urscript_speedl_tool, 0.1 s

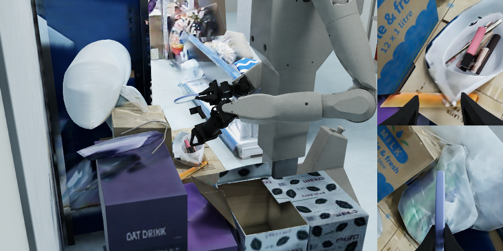R 37 799 1894, -89 -3 -46, -26 -79 55, 9. L 28 883 1651, -51 78 36, 68 11 73, 45. Camera 998, 0 44 90, 100 0 0

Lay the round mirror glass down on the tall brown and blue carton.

speedl(in_tool([0.009, -0.002, 0.009, 0.02, 0.00, -0.04]), a=5) # right
rq_move(255) # right
speedl(in_tool([-0.002, -0.011, -0.003, 0.04, 0.01, -0.05]), a=5) # left
rq_move(125) # left
